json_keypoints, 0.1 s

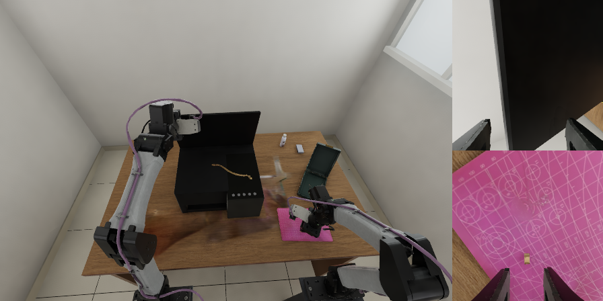R 213 -265 48, 11 18 -98, 83 -56 -1, 22. L 511 239 427, 92 0 -39, -39 0 -92, 49. Camera -80 76 898, 67 -3 -74, -6 -100 -1
{"right": {"points": [200.5, -285.8, 165.8, 196.0, -253.1, 48.6, 230.3, -276.4, 48.1]}, "left": {"points": [400.4, 238.0, 474.0, 497.4, 238.5, 395.5, 524.2, 238.5, 458.7]}}

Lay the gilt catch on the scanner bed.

{"right": {"points": [198.6, -287.3, 159.6, 193.2, -255.0, 42.3, 228.2, -278.2, 41.8]}, "left": {"points": [400.3, 238.0, 474.2, 497.5, 238.5, 396.1, 524.0, 238.6, 458.3]}}
